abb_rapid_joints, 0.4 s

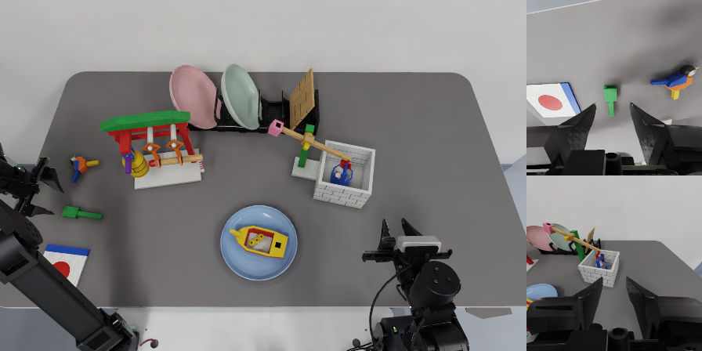R joints 5 12 22 -27 1 1, 229 -298 189, 94 3 -34, 3 -100 -1, 39. L joints 38 126 110 -81 12 -42, 326 519 70, -1 -22 -98, 99 -15 2, 55. Camera -3 -9 880, 45 -1 -89, 0 -100 1
T_ROB_R: MoveAbsJ [4.6,11.7,21.8,-27.1,1.1,1.4], vmax, fine, tool0;
T_ROB_R: g_MoveTo 39.2;
T_ROB_L: MoveAbsJ [38.2,125.6,109.6,-81.2,11.9,-42.2], vmax, fine, tool0;
T_ROB_L: g_MoveTo 55.4;

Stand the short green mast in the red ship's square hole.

T_ROB_R: g_MoveTo 39.8;
T_ROB_L: MoveAbsJ [38.4,126.4,109.9,-82.8,12.1,-41.9], vmax, fine, tool0;
T_ROB_L: g_MoveTo 56.0;
